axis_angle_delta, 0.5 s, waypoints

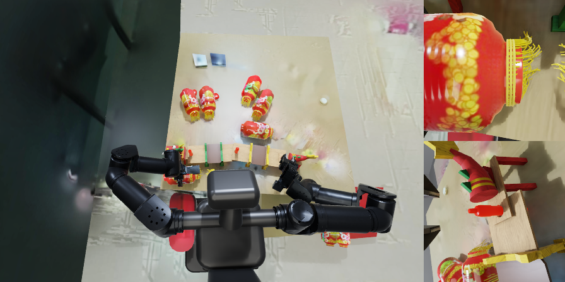R 289 -374 232, 62 -36 -70, 50 87 1, 34. L 243 250 45, -1 1 -100, -100 -5 1, 104. Camera 32 51 1326, 32 0 -95, -3 -100 -1

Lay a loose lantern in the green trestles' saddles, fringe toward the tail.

right position: 0.0 0.0 0.0; rotation: 0.35 -0.91 -0.21 0.1; gripper: 3.5
left position: 1.0 -1.2 18.2; rotation: -0.72 -0.57 -0.41 0.8; gripper: 6.4
